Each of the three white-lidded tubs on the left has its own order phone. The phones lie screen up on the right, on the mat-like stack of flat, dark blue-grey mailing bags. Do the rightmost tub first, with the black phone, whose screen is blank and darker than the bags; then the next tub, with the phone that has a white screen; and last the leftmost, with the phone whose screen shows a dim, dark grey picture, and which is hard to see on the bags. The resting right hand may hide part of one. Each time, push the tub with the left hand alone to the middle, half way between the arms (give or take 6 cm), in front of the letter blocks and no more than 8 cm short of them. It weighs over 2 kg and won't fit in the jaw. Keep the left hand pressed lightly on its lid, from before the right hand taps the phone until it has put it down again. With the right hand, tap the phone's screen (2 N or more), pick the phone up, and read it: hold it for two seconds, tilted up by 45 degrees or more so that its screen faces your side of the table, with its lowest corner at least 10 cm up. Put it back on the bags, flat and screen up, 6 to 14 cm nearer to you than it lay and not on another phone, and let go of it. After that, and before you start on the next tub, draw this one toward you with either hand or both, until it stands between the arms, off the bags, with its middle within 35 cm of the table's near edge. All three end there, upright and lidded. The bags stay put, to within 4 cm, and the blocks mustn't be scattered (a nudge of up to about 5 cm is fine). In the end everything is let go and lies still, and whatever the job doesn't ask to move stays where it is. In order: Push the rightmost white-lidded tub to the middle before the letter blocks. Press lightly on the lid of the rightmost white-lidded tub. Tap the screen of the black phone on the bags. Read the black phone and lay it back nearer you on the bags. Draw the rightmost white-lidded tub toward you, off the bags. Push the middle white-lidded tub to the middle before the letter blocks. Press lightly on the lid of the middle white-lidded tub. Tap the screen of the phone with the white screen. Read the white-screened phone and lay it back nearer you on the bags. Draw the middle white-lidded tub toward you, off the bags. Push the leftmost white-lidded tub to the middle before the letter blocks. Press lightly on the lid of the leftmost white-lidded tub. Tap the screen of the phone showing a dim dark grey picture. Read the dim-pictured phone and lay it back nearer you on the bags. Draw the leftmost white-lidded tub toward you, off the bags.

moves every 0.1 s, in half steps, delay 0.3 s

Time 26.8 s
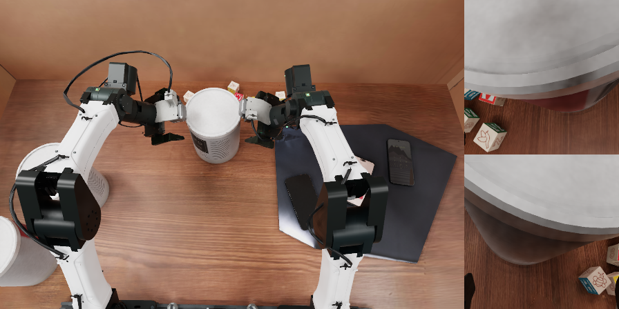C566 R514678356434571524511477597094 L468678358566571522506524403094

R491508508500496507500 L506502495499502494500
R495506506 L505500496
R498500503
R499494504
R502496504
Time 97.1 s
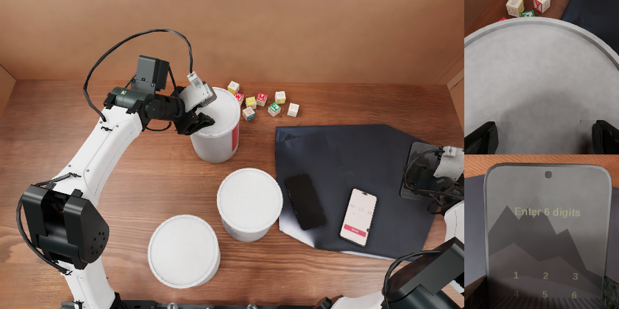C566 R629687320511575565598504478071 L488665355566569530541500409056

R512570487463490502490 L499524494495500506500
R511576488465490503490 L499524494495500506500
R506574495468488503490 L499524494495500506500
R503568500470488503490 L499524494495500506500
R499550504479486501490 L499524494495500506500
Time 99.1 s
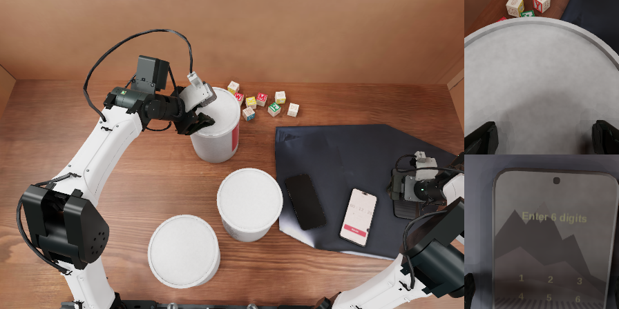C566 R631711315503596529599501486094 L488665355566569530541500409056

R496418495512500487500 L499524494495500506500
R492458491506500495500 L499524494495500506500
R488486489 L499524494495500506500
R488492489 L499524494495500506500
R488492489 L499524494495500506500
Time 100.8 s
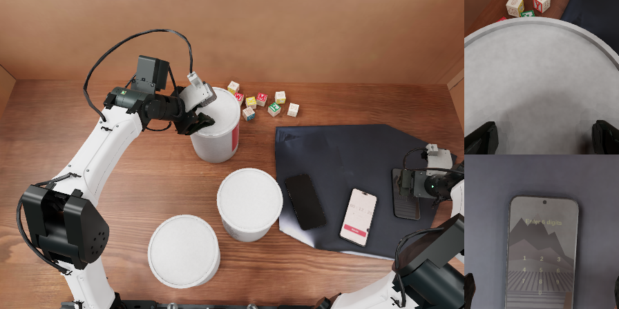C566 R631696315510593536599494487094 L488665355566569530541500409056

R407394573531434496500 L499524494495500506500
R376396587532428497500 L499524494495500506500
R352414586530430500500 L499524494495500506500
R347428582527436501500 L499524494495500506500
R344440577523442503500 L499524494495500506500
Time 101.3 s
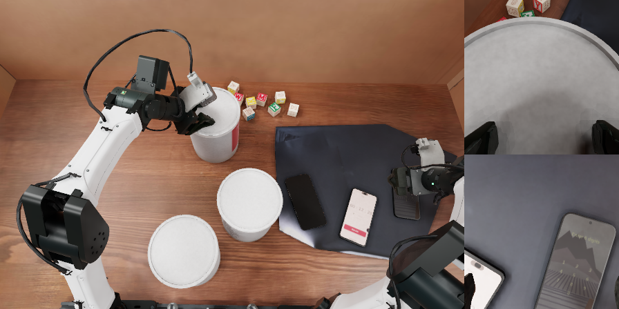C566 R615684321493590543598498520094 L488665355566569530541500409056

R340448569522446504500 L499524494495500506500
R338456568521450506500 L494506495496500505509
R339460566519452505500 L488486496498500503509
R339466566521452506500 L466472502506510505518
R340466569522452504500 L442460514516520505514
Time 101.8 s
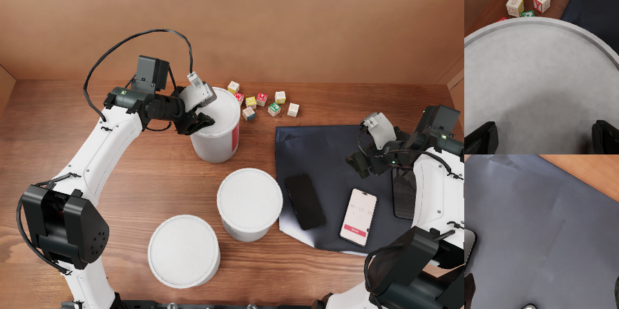C566 R581675335472584547582496557094 L488665355566569530541500409059

R340476569521452506500 L424462528531534506515
R337490569518452506500 L415470539542544504509
R336516567515448506500 L425494536545552504513
R336532564512444507500 L437514530548556503509
R346542557514438508500 L466538525540546500505
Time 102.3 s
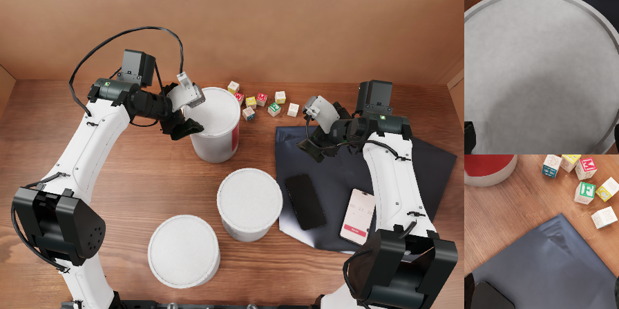C566 R547668346455577545558488580094 L476663354564573524531503405086

R357546552518436509500 L487556520532534497500
R393550539517440508500 L504562511519522495500
R418550528517446508500 L507566500506514495500
R453536519514464505500 L506538502505508494500
R473522512509478504500 L505514504503506492500
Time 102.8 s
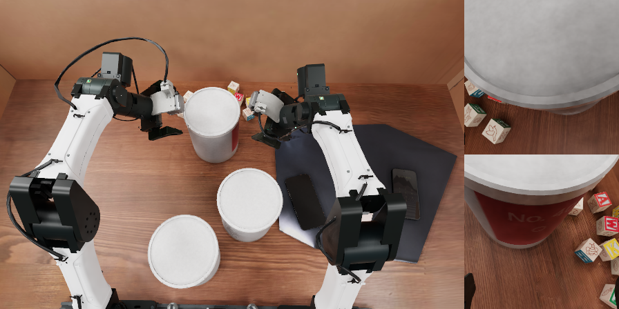C566 R517674356437572530524482595094 L468673357566572522508522403095

R482512511505488504500 L505498506503506492500
R483512512502492504500 L504494508503504492500
R484514511499494504500 L504494508503504492500
R486518509498494503500 L504494508503504492500
R488520506 L503494510505504494500
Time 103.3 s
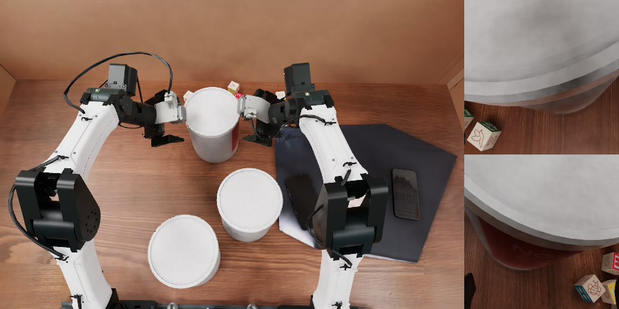C566 R513676357433569525511476596094 L468679356566572521506522403095

R492514504 L500492510505502496500
R496506502 L497488510505500496500
L497486510
L498490509
L499496504
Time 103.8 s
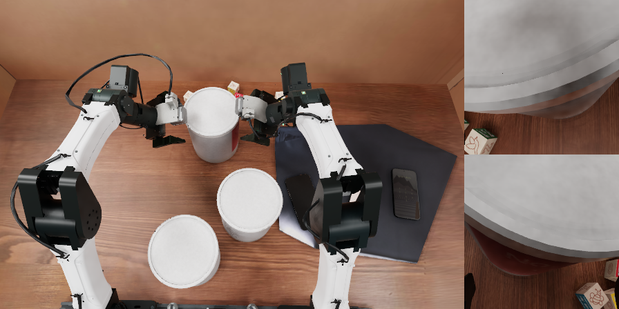C566 R511679358431569522508477597094 L469679356569570519505522403095

hold
hold
hold
R479518501 L513520502499498502500
R455534503497498500500 L526538505498498503500
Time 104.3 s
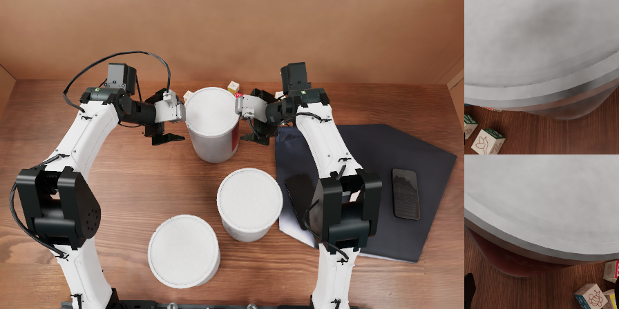C566 R511678358431569522508477597094 L469678357569569521505524403095

R439528491494494505500 L534538491489500502500
R437520480488494509500 L539538475482502501500
R435500470489488514500 L543524467482506497500
R418490463491482518500 L542510464484508495500
R417488460492480517500 L525504467486504495500
R419486458491478516500 L516500469490502497500
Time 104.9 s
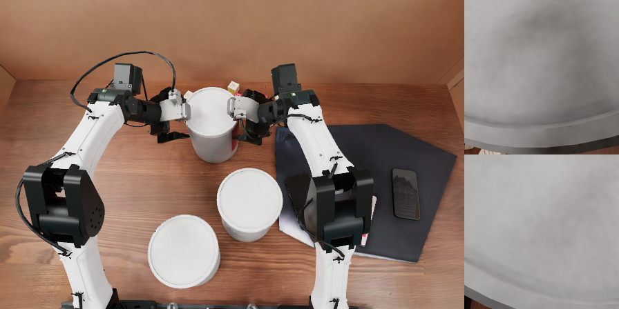C566 R505680359430568522508476597094 L473680359570568521505525403095

R412484451491476516500 L504498458490498497500
R402482443491472516500 L493496450487496498500
R390480429488468516500 L475490433486490499500
R385478423488464516500 L464484425487488500500
R381478415488462516500 L458480416487486500500
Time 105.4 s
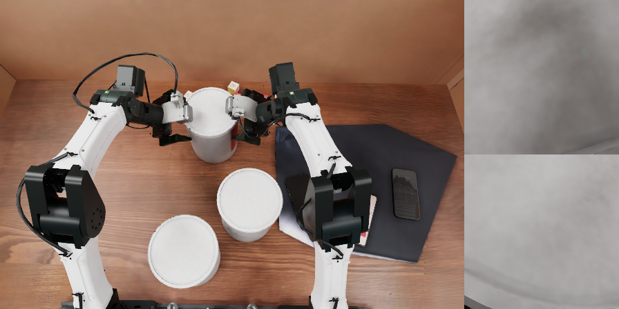C566 R504680359431569521507478597094 L472681357570568520507522403095

R385480413488462516500 L457478417490484500500
R398482420489464514500 L466478426491486498500
R404482422489464514500 L469480429493486500500
R410484424490466513500 L470480427493486500500
R411486422490466513500 L467482425493486500500
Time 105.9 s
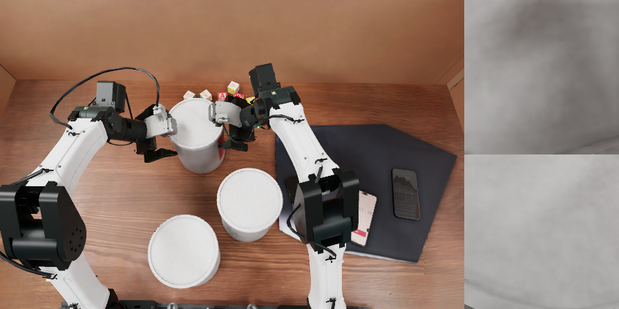C566 R492679350430571508496485599095 L461680344567571522518514403095

R413488419489466512500 L465484423493486500500
R411488412489464512500 L467484417492484497500
R407488407487464510500 L466484409490482497500
R407488401487462510500 L466486406490482497500
R418488416489468512500 L476488426492486497500
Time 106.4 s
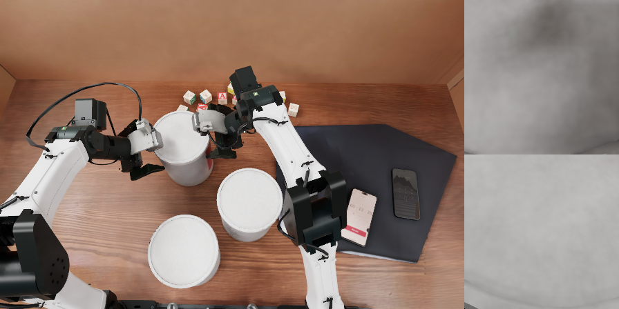C566 R483678341431572496484490598095 L453679332563573526528510404095

R422490414487468510500 L480492424492486497500
R423490409486468509500 L481494415491484496500
R422492401486468509500 L477492405489482494500
R429492411487470510500 L484494422491486496500
R431494405484470508500 L485498424491486496500
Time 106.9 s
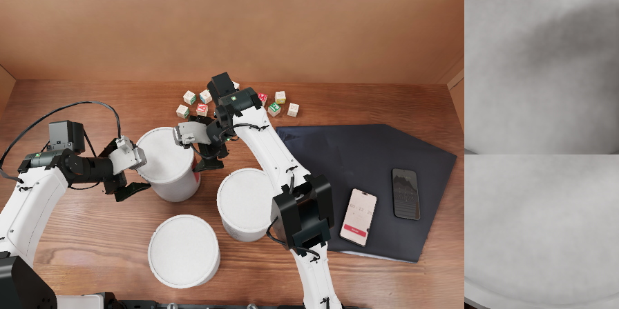C566 R474677331434573484472496596095 L445677319560574530539506408096

R432494401484470505500 L484502415489486494500
R435494408485472506500 L487502418492486494500
R439496406485472506500 L488502426495488496500
R442498408485472506500 L493504427495490496500
R448498416485476506500 L497506435495494496500
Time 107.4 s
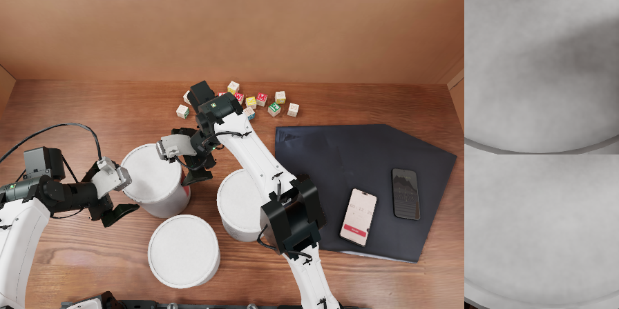C566 R466676320438574473460500592095 L438675304557575533551499414096

R454498422487478508500 L501506446497496498500
R474504455492486504500 L503504470501500498500
R487508478499490502500 L503502482506502499500
R496512492500494500500 L503502490506502499500
R505512496 L496506482
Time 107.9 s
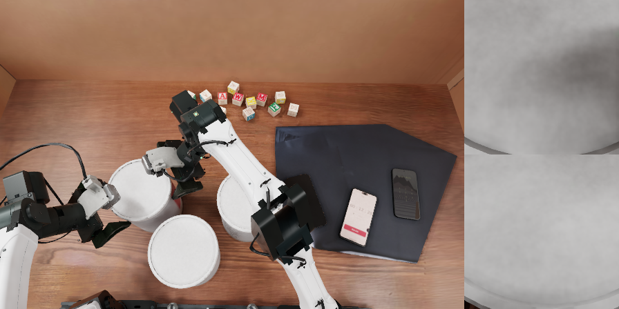C566 R461676313441574467453502588095 L435675296555575536558497418096

R511512498 L493508477
R516512502498496499500 L492508474499502502500
R518512503 L497508475
R523504510 L492502474
R528496516 L488496473
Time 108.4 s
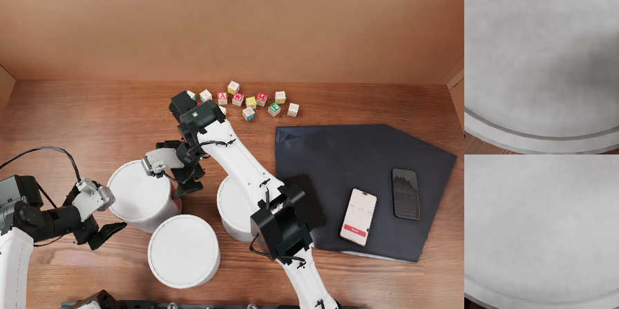C566 R462676313442574467451501587095 L432674295555574538558499419096

R522496514 L492494481
R515498514 L496494492505506504500
R510502510 L501496496503504502500
R508504506 L502496494
R508504506 L502496494
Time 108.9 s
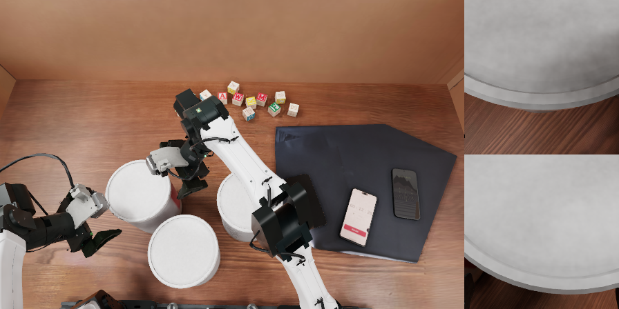C566 R464675313443574465450502587095 L430674292555575537558498419096

R508504506 L502496494
R508504506 L502498497
R506506505
R504504501
R501504498
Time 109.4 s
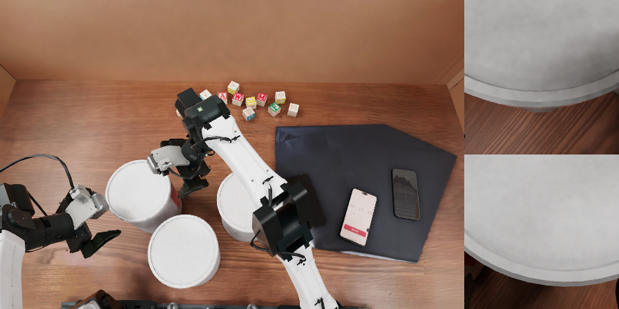C566 R465675314442574465450502587095 L430674291555575537557498418096

R500504497
hold
hold
hold
hold
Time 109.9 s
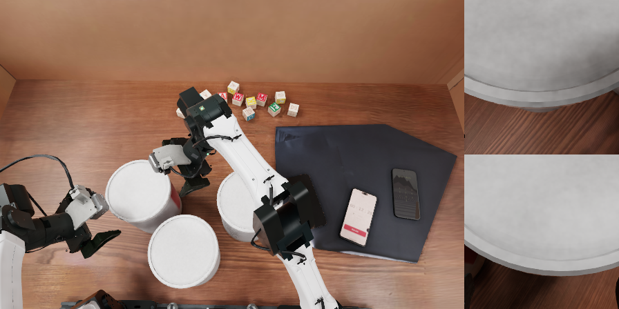C566 R465675315442574465450502587095 L430674291555575537557499418096

hold
hold
hold
hold
hold
hold
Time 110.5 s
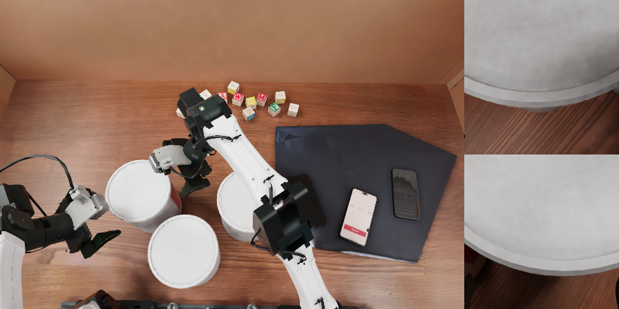C566 R465676314442574465450503587095 L430674291555575537557499418096

R505476504501512498500 L495482496501494498500
R508452509501524498500 L491464496502486497500
R522418517503540500500 L477440497510474497500
R538380526508554503500 L467426500514466495500
R557368534511562506500 L458428499515458494500
R571380536509566504500 L454436498513456492500
R581412536505568504500 L450448497513454490500
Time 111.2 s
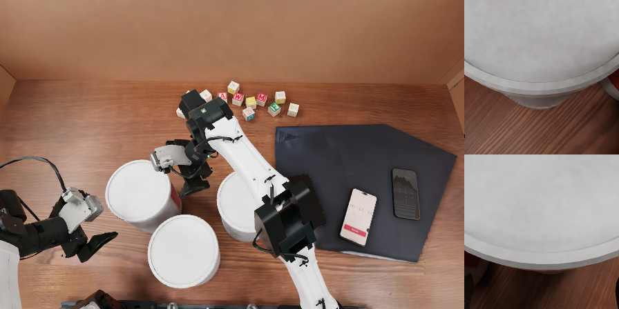C566 R467674316439574471463506593095 L428667289551573544566500425096

R588438536499568504500 L448458496513454490500
R595452537498568506500 L445466493513452490500
R598452539500568510500 L445470493513454490500
R597448538502568511500 L445474493514454488500
R593446536502566514500 L448478493514456488500
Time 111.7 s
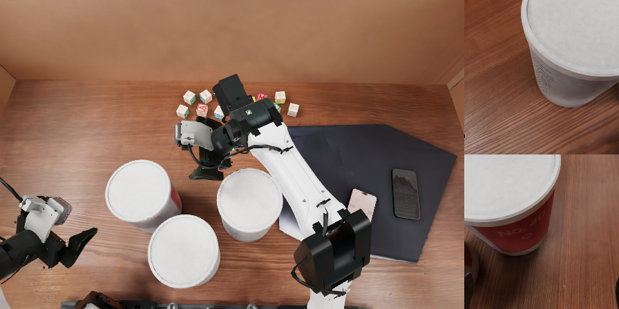C566 R483660324429571501503501600095 L417658286536567565586502450096

R578446529502558514500 L455478493513462490500
R566448522502550514500 L465482493511468488500
R539458512503534510500 L478490499506480489500
R522464504504522505500 L489496502504488491500
R512468501504514501500 L493500502502494494500
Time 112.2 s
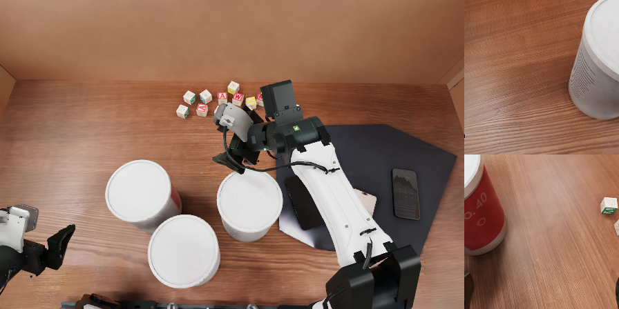C566 R499656332429564529540503592095 L408653284518560578597502476096

R509468502507510500500 L493500502502496497500
R509466502510508500500 L493502502
R509466502511506498500 L493502502
R507470500508504499500 L496502499
R504480501506504499500 L498504499
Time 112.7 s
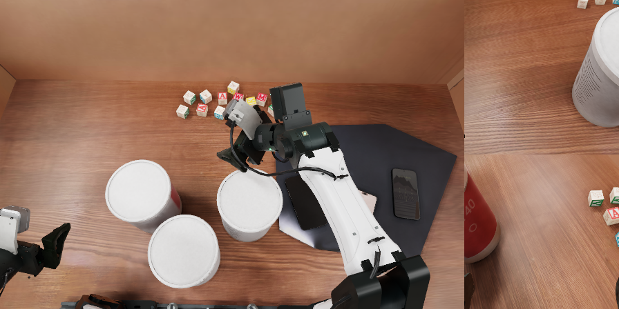C566 R501655333430564532546506588095 L407652284516559579598500480096

R503490502 L500504500
R500494503 L500506500
R499494502 L500504500
R499494502
R499494502
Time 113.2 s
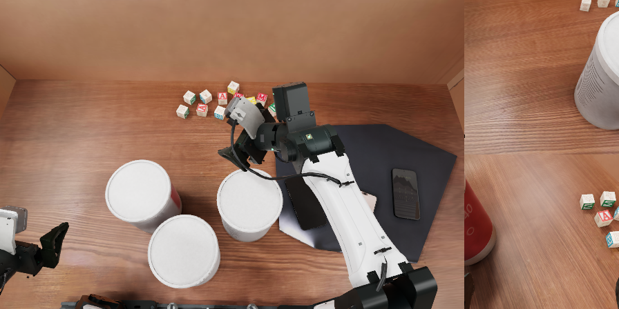C566 R503652333431563536549503587095 L406652284515558580598499481096

R499494502
R499494502
R499494502
R499494502
R499494502
R499494502
R499494502
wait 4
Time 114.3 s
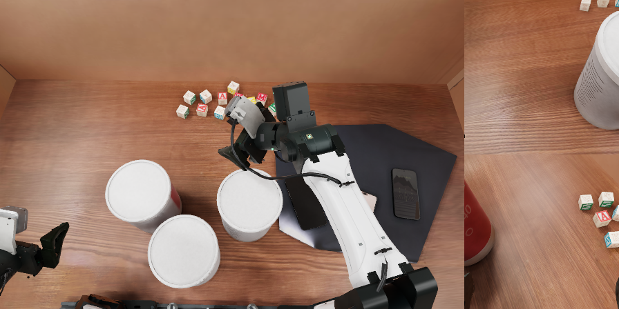C566 R503651333431563537549502587095 L406652284516558580598499481096

hold
hold
hold
hold
hold
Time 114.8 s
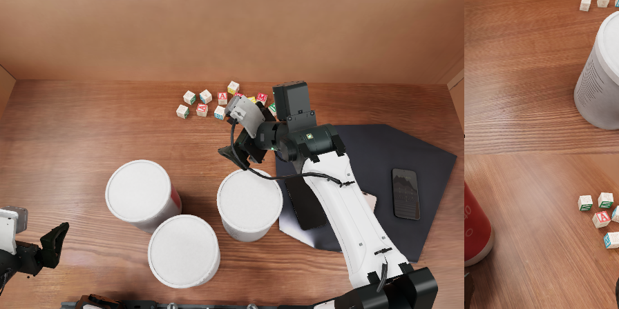C566 R502651333431563537549502587095 L406652284516558580598499481096

hold
hold
hold
hold
hold
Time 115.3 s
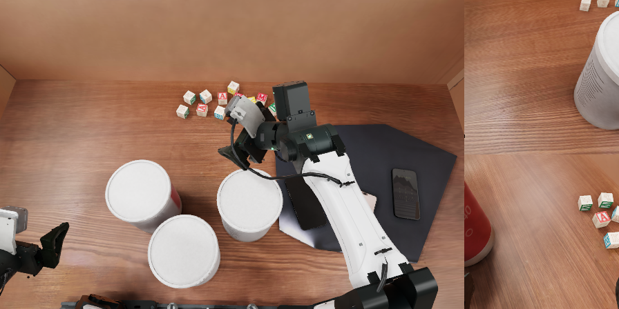C566 R502651333431563537549502587095 L406652284516558580598499481096

done
